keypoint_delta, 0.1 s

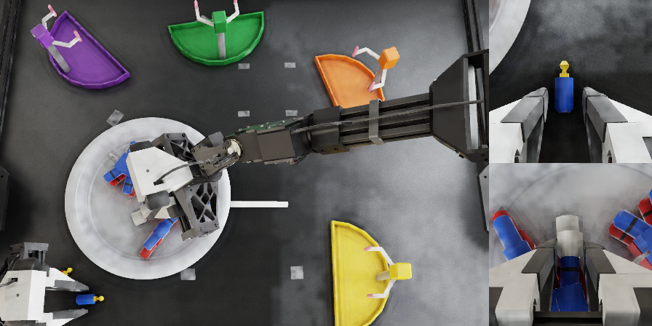R -140 765 152, -66 71 -23, -35 -2 94, 19. L -241 784 17, 64 77 3, 5 -1 -100, 26. Camera 802, 0 96 28, 100 0 0

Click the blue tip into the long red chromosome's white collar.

R503514497499503517512504482 L502504500500500496499500505
